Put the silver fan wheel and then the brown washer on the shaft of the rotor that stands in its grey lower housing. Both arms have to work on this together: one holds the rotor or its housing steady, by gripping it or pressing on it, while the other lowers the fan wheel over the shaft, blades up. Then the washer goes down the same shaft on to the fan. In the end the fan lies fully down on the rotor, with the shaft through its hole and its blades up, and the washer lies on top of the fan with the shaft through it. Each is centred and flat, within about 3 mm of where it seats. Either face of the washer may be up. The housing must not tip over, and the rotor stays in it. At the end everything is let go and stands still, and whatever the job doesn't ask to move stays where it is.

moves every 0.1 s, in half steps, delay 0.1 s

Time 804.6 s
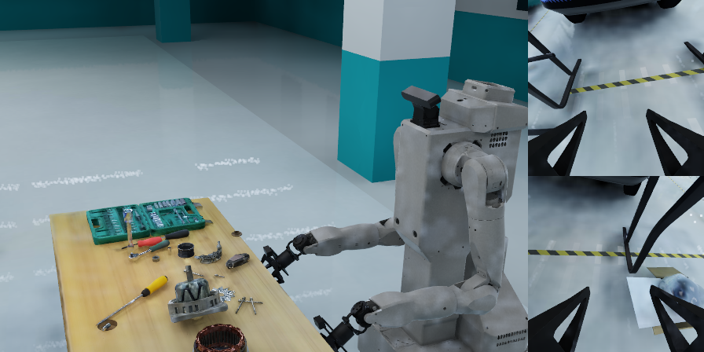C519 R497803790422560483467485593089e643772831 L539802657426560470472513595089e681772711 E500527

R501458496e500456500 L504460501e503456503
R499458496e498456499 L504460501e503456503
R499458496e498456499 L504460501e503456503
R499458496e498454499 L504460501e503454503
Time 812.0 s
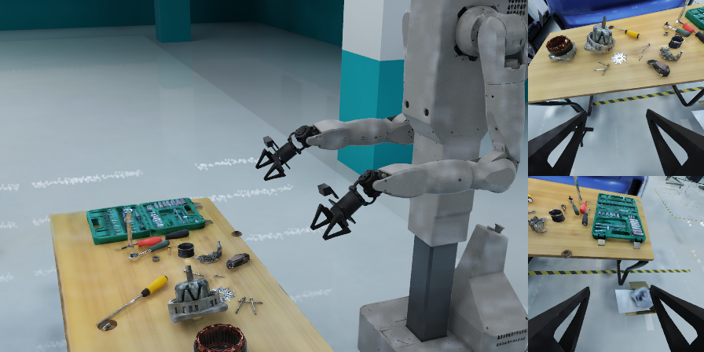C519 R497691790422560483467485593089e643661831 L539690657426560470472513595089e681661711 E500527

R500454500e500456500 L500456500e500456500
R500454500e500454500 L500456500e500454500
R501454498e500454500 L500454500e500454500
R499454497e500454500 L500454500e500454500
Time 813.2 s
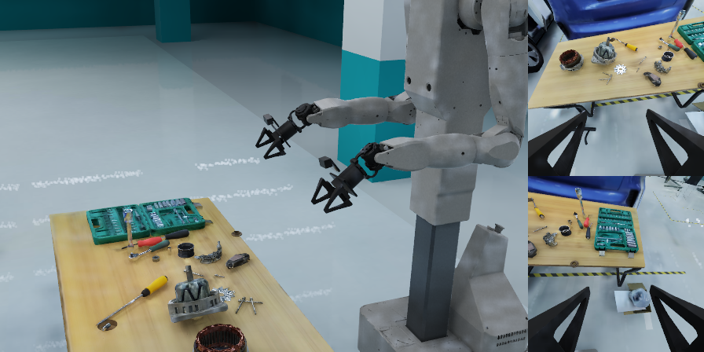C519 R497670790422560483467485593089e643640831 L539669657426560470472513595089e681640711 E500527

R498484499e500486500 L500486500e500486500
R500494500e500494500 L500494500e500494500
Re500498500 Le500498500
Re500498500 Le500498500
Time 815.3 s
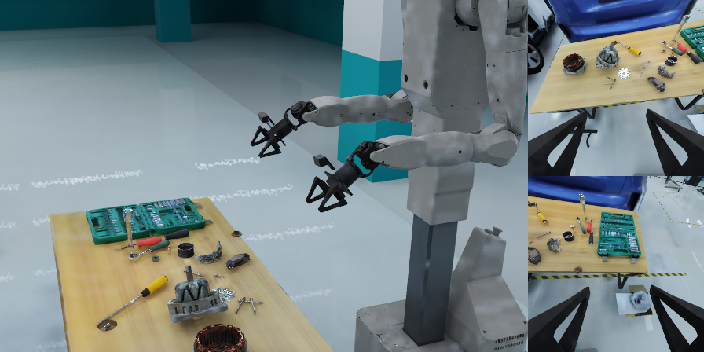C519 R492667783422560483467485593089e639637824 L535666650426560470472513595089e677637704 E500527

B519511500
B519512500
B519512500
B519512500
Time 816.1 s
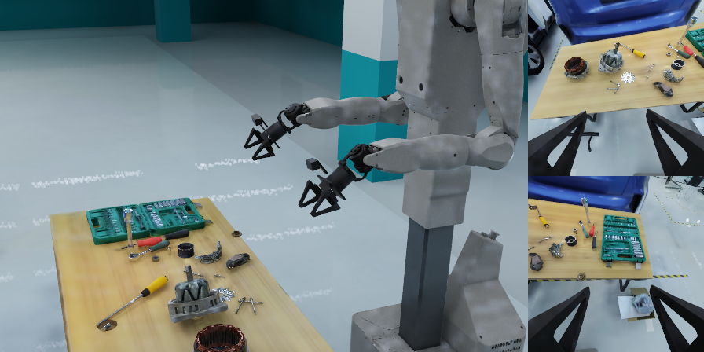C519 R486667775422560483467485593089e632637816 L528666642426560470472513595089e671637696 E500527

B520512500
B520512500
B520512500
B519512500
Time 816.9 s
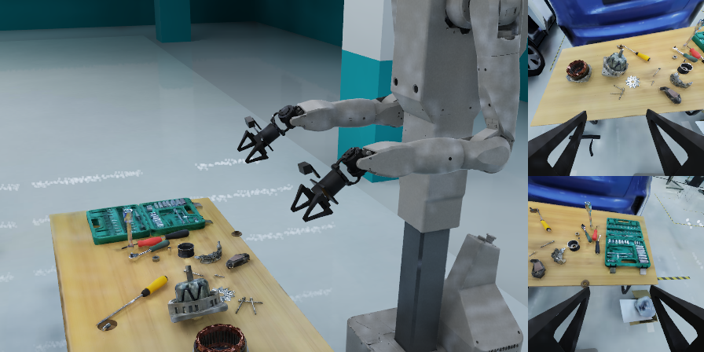C519 R480667767422560483467485593089e626637808 L523666634426560470472513595089e665637688 E500527

B519512500
B519512500
B520512500
B520512500
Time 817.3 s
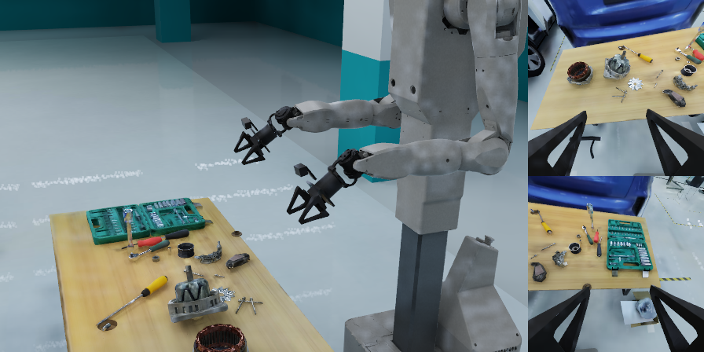C519 R477667763422560483467485593089e623637804 L520666630426560470472513595089e662637684 E500527

B520511500
B519511500
B519511500
B519512500
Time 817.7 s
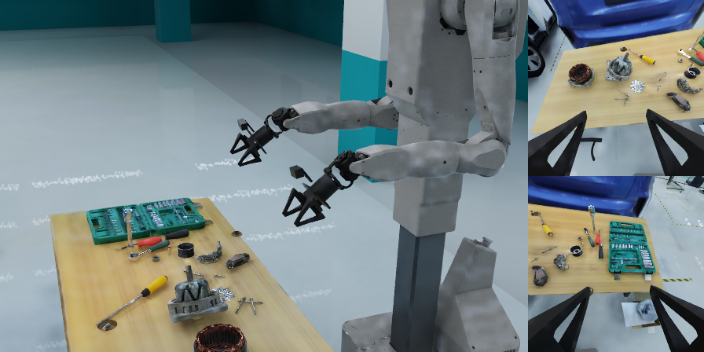C519 R474667759422560483467485593089e620637800 L517666626426560470472513595089e659637680 E500527

B519512500
B519512500
B519512500
B519511500
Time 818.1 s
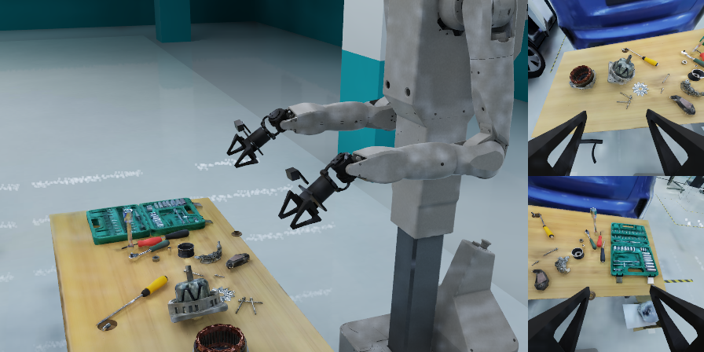C519 R471667755422560483467485593089e618637796 L514666622426560470472513595089e656637676 E500527

B519511500
B520511500
B520512500
B520512500
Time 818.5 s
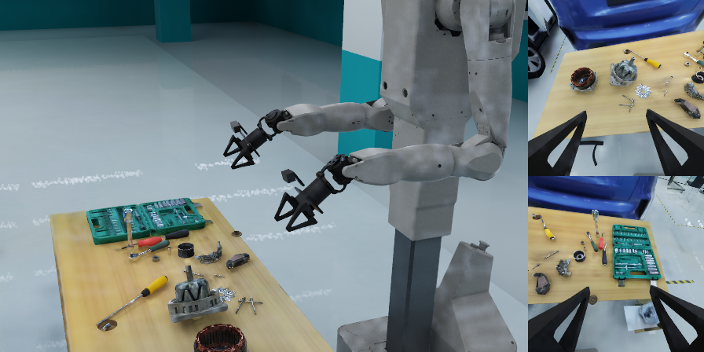C519 R468667752422560483467485593089e615637792 L511666619426560470472513595089e653637672 E500527

B519512500
B519512500
B519511500
B519511500
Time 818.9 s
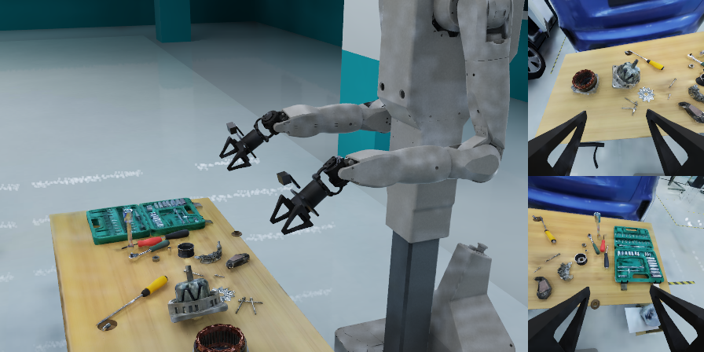C519 R465667747422560483467485593089e612637788 L508666615426560470472513595089e650637668 E500527

B519511500
B519512500
B519512500
B520512500
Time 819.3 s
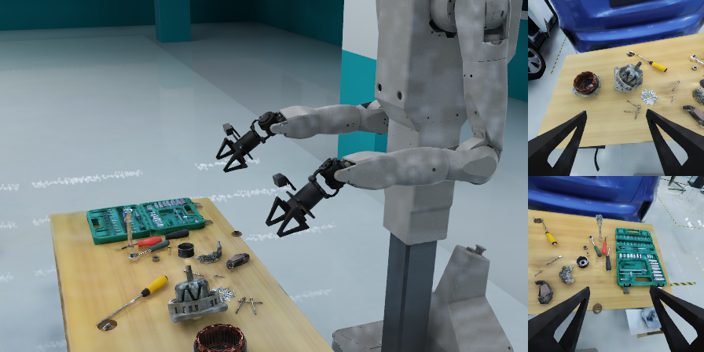C519 R462667744422560483467485593089e609637785 L505666611426560470472513595089e647637664 E500527

B520512500
B520511500
B519511500
B519511500
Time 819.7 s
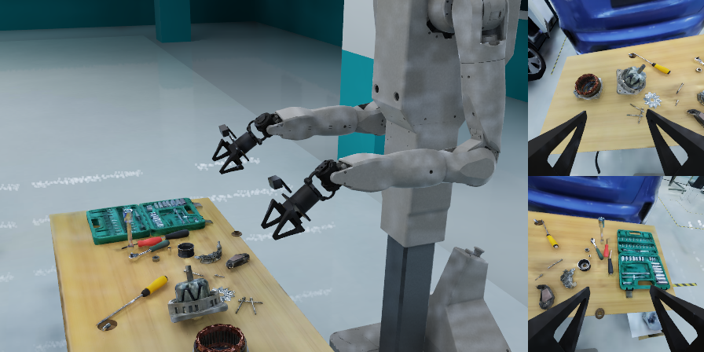C519 R459667740422560483467485593089e606637781 L502666607426560470472513595089e644637660 E500527

B519512500
B519512500
B519512500
B519512500
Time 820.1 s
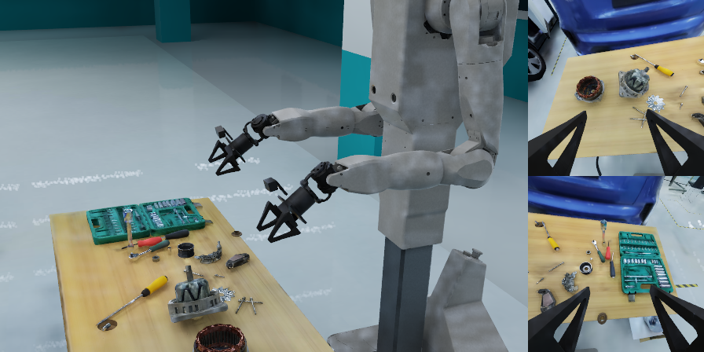C519 R457667736422560483467485593089e603637777 L499666603426560470472513595089e641637657 E500527

B519511500
B519511500
B520511500
B520512500
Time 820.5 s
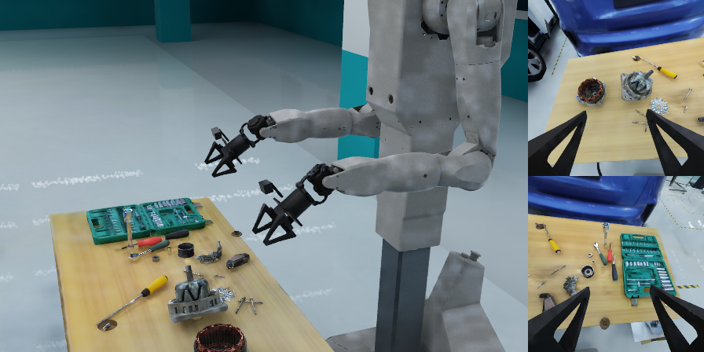C519 R454667732422560483467485593089e600637773 L496666599426560470472513595089e638637653 E500527

B520512500
B519512500
B519512500
B519512500
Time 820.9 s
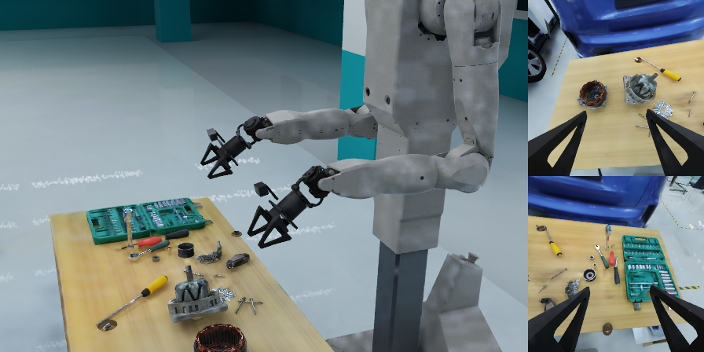C519 R451667728422560483467485593089e597637769 L493666595426560470472513595089e635637649 E500527

B519511500
B519511500
B519511500
B519512500
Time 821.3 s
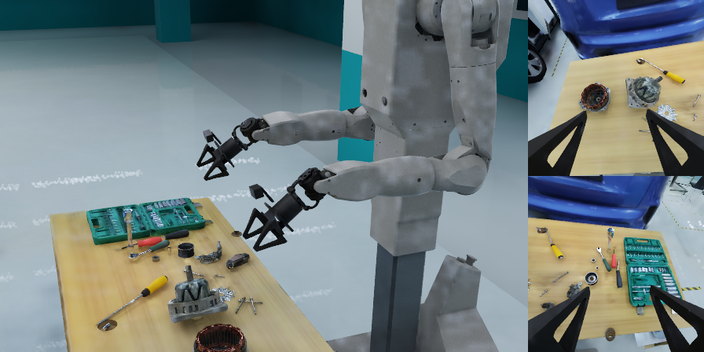C519 R448667724422560483467485593089e594637765 L490666591426560470472513595089e632637645 E500527

B519512500
B520512500
B520512500
B520511500
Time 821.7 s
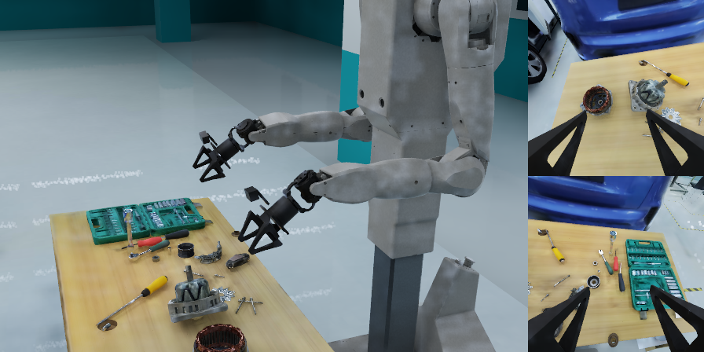C519 R445667720422560483467485593089e591637761 L487666587426560470472513595089e630637641 E500527

B519511500
B519511500
B519512500
B519512500
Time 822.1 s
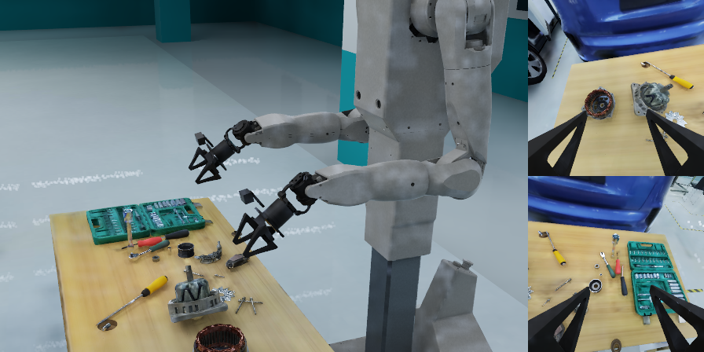C519 R442667716422560483467485593089e588637757 L484666583426560470472513595089e627637637 E500527

B519512500
B519512500
B519511500
B520511500
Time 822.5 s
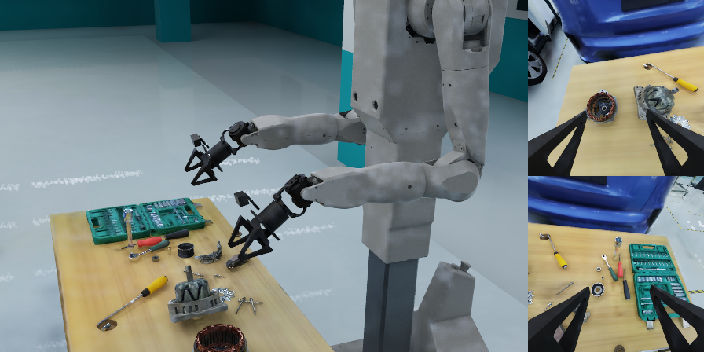C519 R439667712422560483467485593089e585637753 L482666579426560470472513595089e624637633 E500527

B516509500
B511506500
B507504500
B505502500
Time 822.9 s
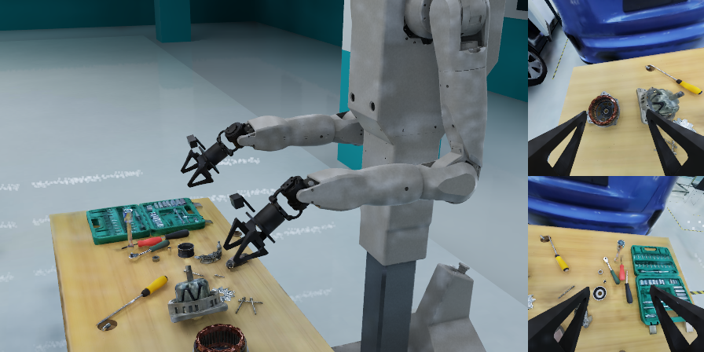C519 R437667709422560483467485593089e583637750 L479666576426560470472513595089e621637630 E500527

hold
hold
R505504487501496498500 L501502503504500501460
R510510476502494494500 L502506505509498503460
R520524454503488491500 L506510508516498508468
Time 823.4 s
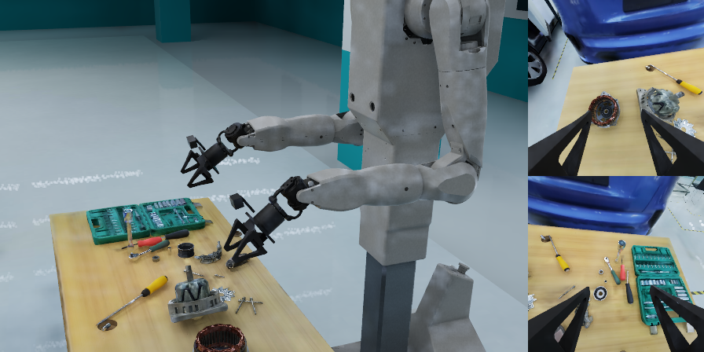C519 R437668708423561482466485593089e583637750 L479666576426560470471511595064e621637630 E500527

R524532445506486489500 L508514513520496509489
R518526453505488491500 L507518515519498507500
R518522455505488491500 L507520515519498507500
R519526452506486489500 L509516512520496509500
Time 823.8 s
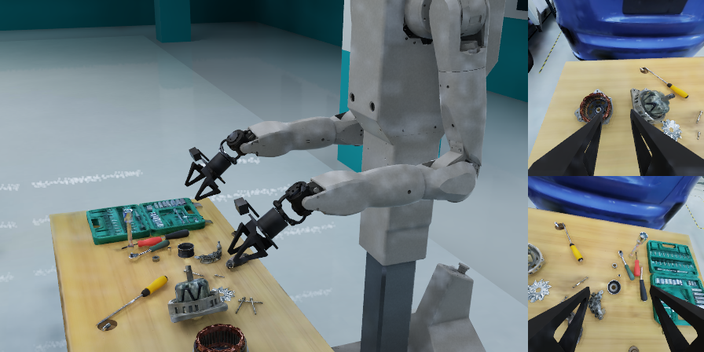C519 R443674697430567476457486589089e582637749 L480669578423559477470498595041e622637634 E500527

R523530447506486489500 L511518512522496510500
R515518463505490493500 L506514513515498505500
R513518462505490493500 L506516513515498505500
R518526453506488489500 L506514513520496509500
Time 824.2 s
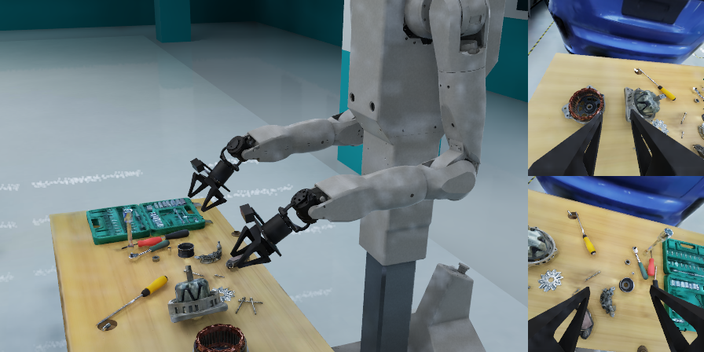C519 R447680687437572473448486584089e579637749 L482672580420558483468484594041e623637638 E500527

R522530444506486489500 L509516512524496510500e510498508
R514516460505490493500 L509516512515498505500e511496498
R513518464505490493500 L509516510513498505500
R518526455505488491500 L508514507517496506500
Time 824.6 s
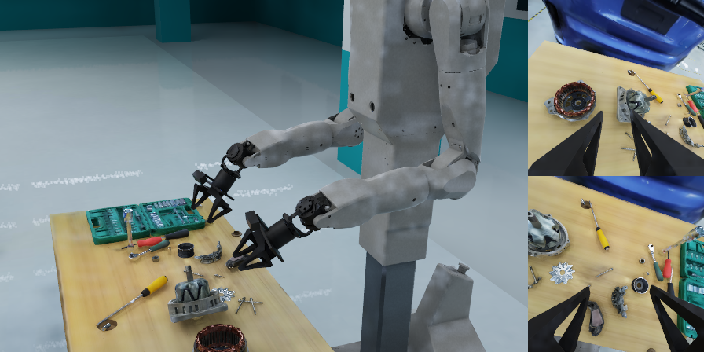C519 R451685677444577470440487579089e576637747 L483675582417555489468469590041e624637640 E500527

R522532442507486487500 L509516510523496508500
R516518459505490493500 L507514511515498505500e509496499
R511514463505490493500 L505514515516498508500e512496496
R516522453505488491500 L508516513518498508500
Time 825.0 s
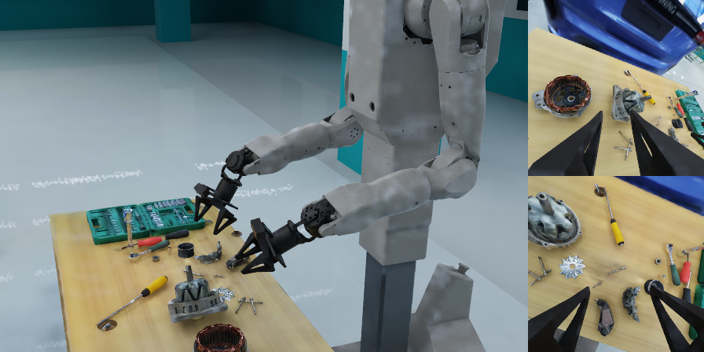C519 R456691669452582469433488573089e572637745 L484677584414551494468457584041e624637642 E500527

R524530438506484489500e476494464 L513520507521496507500
R512516460503490492500e487496470 L510514501513496505500
R516516455503492492500 L505512510514498507500
R524524445504488489500 L504512518520498509500e509496499
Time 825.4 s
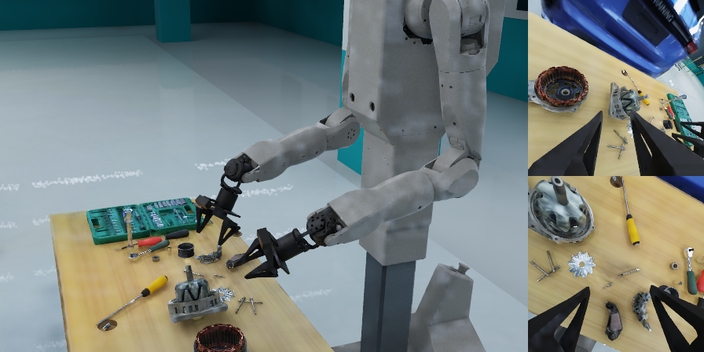C519 R459697660460586468426490567089e568636740 L486680584412547498469446579041e626637642 E500527

R527530435505484487500 L507518517525496509500e510496497
R513516458505490493500 L511516506513498505500
R510514459504492495500 L511516504513498505500
R515522450505488491500 L509512505518498508500
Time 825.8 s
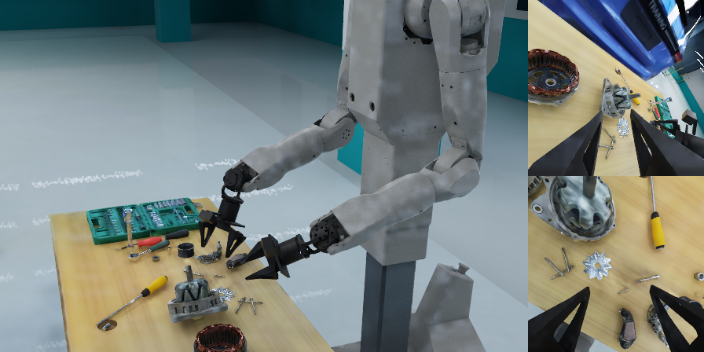C519 R464702650469589468420494560089e563635735 L487683588409542503471434570041e627637643 E500527

R526532439506484487500 L508516507522496510500
R514514454503490492500 L506514506515496505500
R508516458502492494500 L505516517519496507500e508498494
R513532456503490492500 L509518518528496512500e512498491
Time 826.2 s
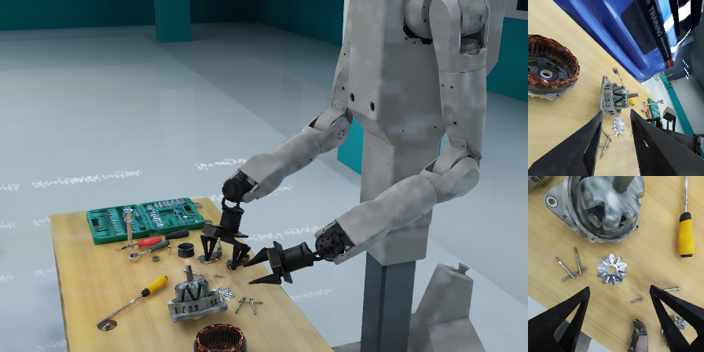C519 R469708640478592468415498553089e558633729 L488686588407536505474424560041e627637644 E500527

R513528464505492493500 L512520515521498507500
R503526478 L516528503520496505500
R503532480501496498500 L512530508526496511500
R504540489 L504542512524496510500e491498488
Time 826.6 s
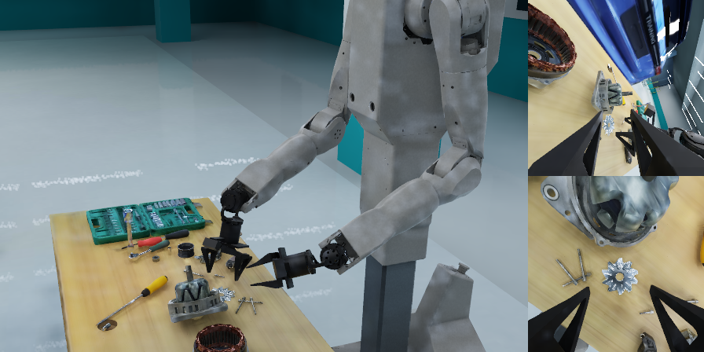C519 R470715635483594469413500549089e554632724 L491690591404528509479414546041e627637643 E500527

R503540497 L497552514518496504500e485500482
R501526498 L487554508509500503500
R499514496 L481550493
R497502497 L483532488
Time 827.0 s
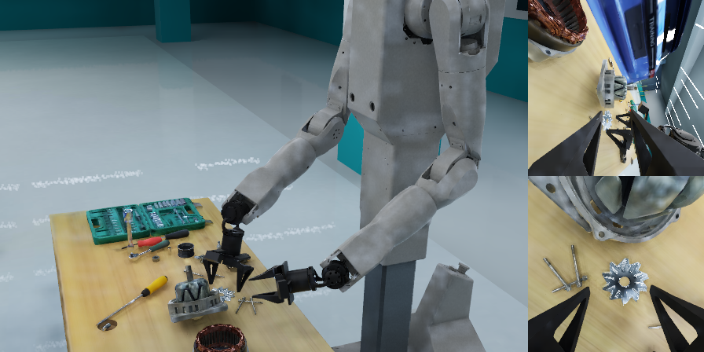C519 R472723635484594470412500548089e553631720 L491700596403523511482408535041e625637642 E500527

R495496496 L482522492
R497496497 L479522499
R497496497 L478526501
R499496497 L484514498
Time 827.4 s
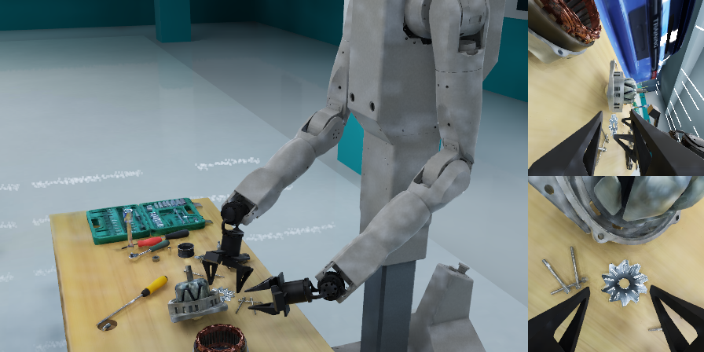C519 R471723634484594470412500548089e553630720 L488708594403523510482408534041e619637638 E500527

R499494497 L484506497e486496478
R499494497 L484504497e488496479
L486506493
L484504492
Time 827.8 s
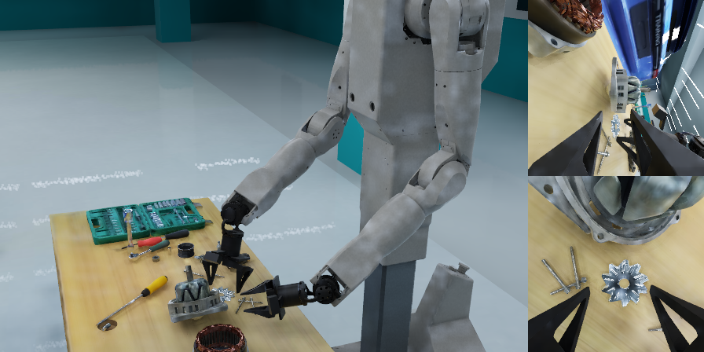C519 R471723634484594470412500548089e553630720 L485711596403523511482408534041e616637636 E500527

L485500495
L484500497
L484502497
L490500499
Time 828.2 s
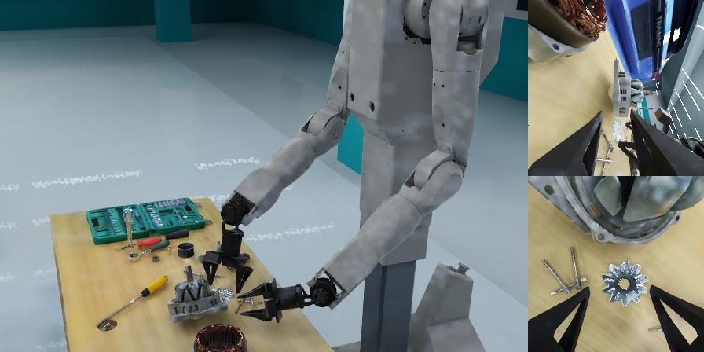C519 R471723634484594470412500548089e553630719 L483712594403523510482408534041e613637635 E500527

L494496500
L496494499
L496494499
L496496499
L498496499
L496494499
L498496499
hold
L498496499
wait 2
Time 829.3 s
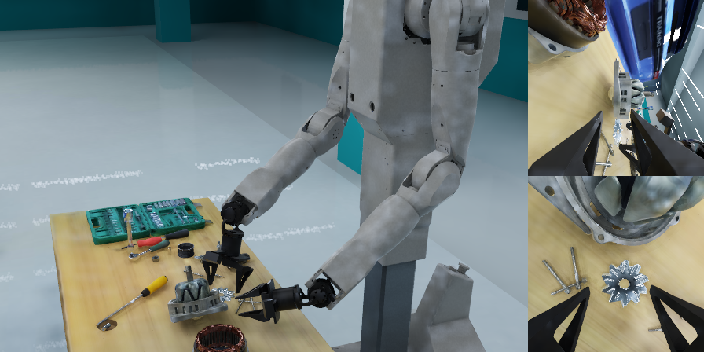C519 R471723634484594470412500548089e553630719 L482712594403523510482408534041e611637634 E500527

R496498501 L496498501
R491498501 L489500500
R487500502497500501500 L478502503
R484502503 L468502506
R492502504 L477498505
R497506503 L477496505
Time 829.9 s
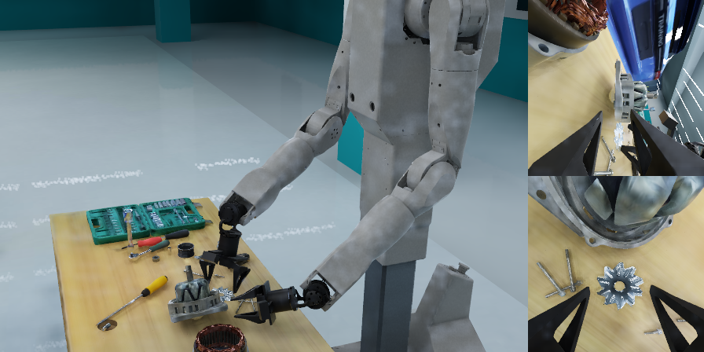C519 R469724635483594469412500548089e552630719 L479713594403523510482408535041e607637633 E500527

R499508502 L482502504
R500508500 L483506507
L483500507
R499500497 L481498506e489494490
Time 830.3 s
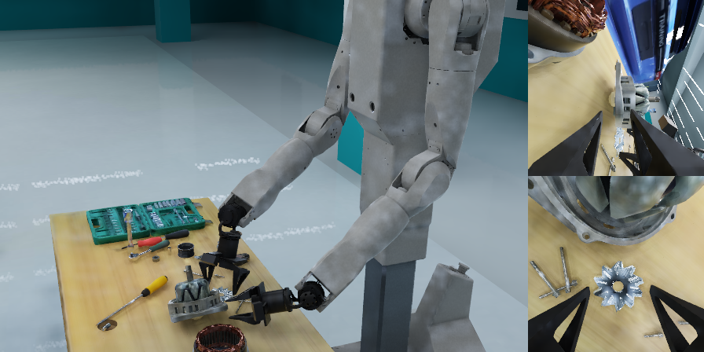C519 R469725635483594469412500548089e551630719 L476714594403523509481408535041e604636632 E500527

R499500497 L483500507e487494489
L490502503
Re489496507 L493500495
Re489496507 L492500497
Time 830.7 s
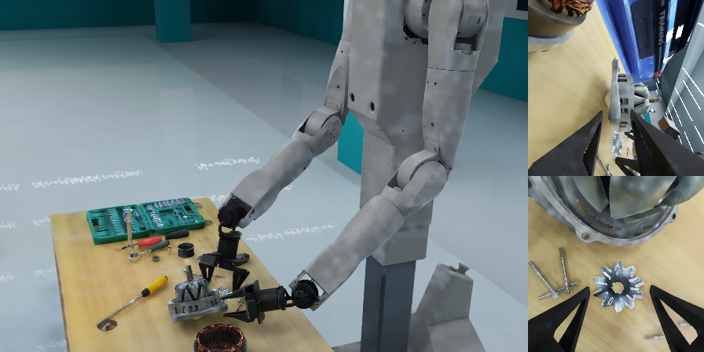C519 R469726635483593469412500548089e551629718 L472714597403523510482408535041e601635631 E500527

L494500500
R494498504 L496498501
hold
hold
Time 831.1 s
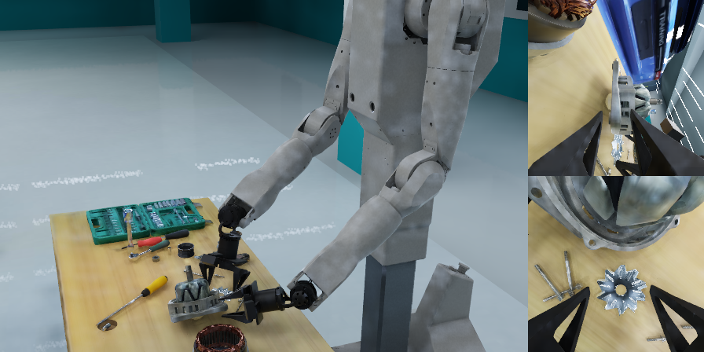C519 R469725633483593468412501548089e550629718 L471714596403523510482408535041e600635631 E500527

hold
hold
hold
hold
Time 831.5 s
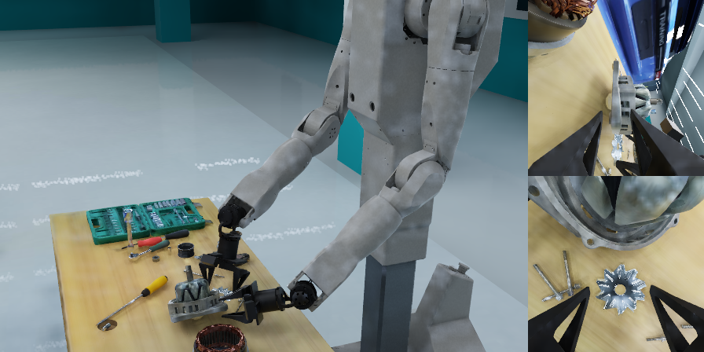C519 R469725634483593468412500548089e550629718 L471715596403523510482408535041e600635631 E500527

R501498498
R502500501
R501502503
R501504503
R502504505
R502504505
R501504503501502498500
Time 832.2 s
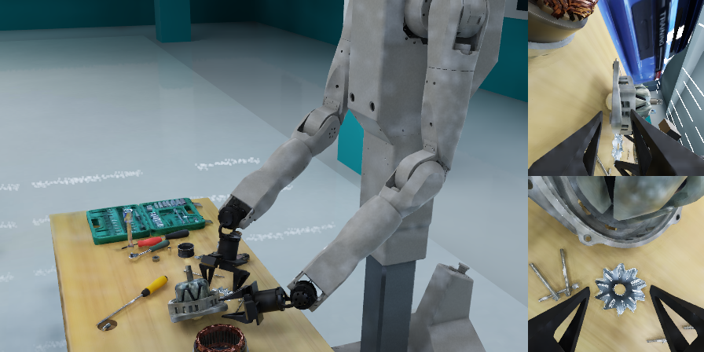C519 R469726634483593468412500548089e550629718 L471715596403523510482408535041e600635631 E500527

R501506503
R502506501
R501504498
hold
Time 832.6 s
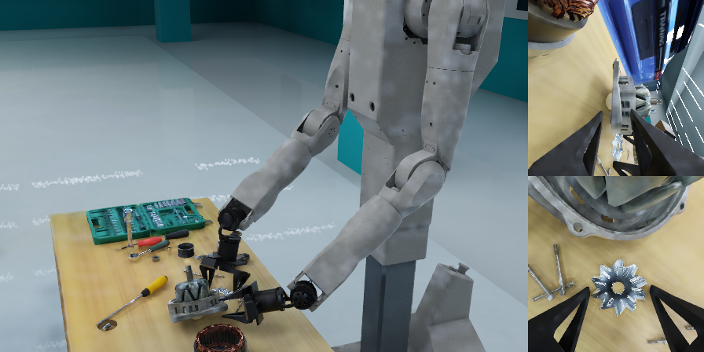C519 R469728636484594469412501548089e549629718 L471715596403523510482408535041e600635631 E500527

hold
hold
hold
hold
hold
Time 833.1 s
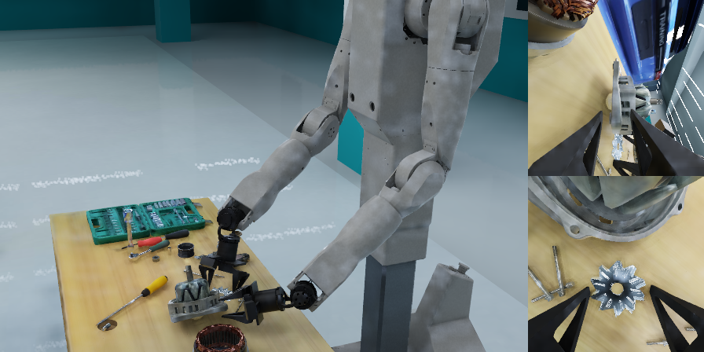C519 R468728636484594469413501549089e549629718 L471715596403523510482408535041e600635631 E500527

hold
hold
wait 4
R500498500500500500460 L500498500498500499460
R500498500500500500460 L500496500498500499460
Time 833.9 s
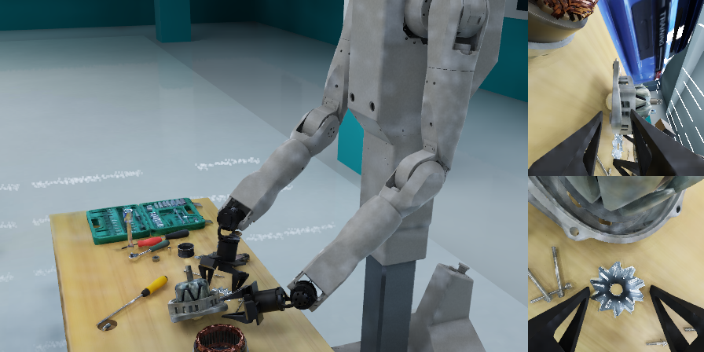C519 R468728635484594469413501549082e549629718 L471715596403523510482408535034e600635631 E500527

R499498502502500501460 L500496500500500500474
R499498504502500501460 L500496500500500500487
R497498503500500500460 L498496499500500500487
R497498503 L498496499500500500487
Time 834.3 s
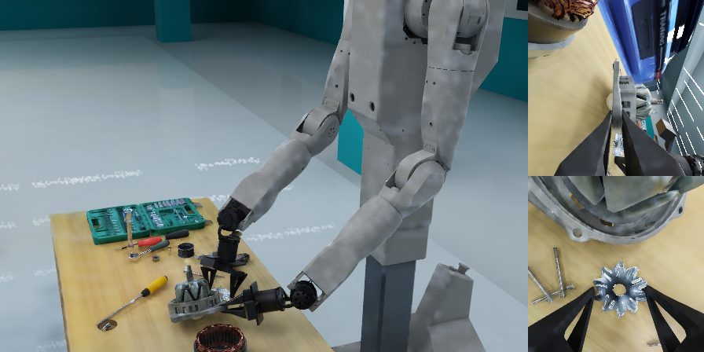C519 R468728635483594469413501549075e549629718 L471715596403523510482408535014e600635631 E500527

L498496499
hold
hold
L500496500
hold
L500496500
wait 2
R500488500
R500480500
R501450498
R501428498
